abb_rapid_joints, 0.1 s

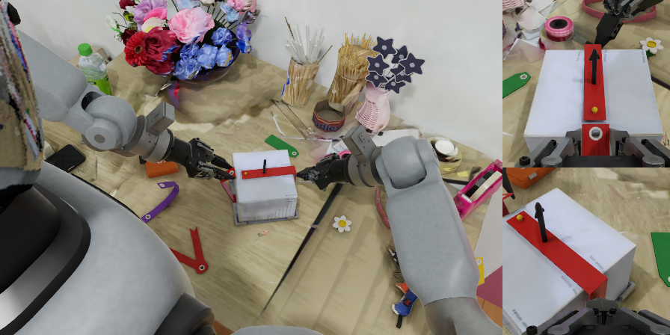R joints -25 52 -21 84 14 -27 -62, 501 -42 89, 8 70 -71, 99 -11 0, 0. L joints 139 29 -60 -125 -83 1 -15, 403 86 121, 47 -57 -67, -77 -64 1, 26. Camera -14 -225 848, 50 31 -81, 52 -85 0
T_ROB_R: MoveAbsJ [-24.7,52.4,-21.1,84.4,13.8,-26.6,-61.7], vmax, fine, tool0;
T_ROB_R: g_MoveTo 0.0;
T_ROB_L: MoveAbsJ [139.4,29.3,-59.6,-125.5,-82.5,1.1,-14.7], vmax, fine, tool0;
T_ROB_L: g_MoveTo 25.9;

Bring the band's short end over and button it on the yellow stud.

T_ROB_L: MoveAbsJ [139.2,30.2,-60.4,-125.5,-84.0,1.9,-15.1], vmax, fine, tool0;
T_ROB_L: g_MoveTo 21.7;
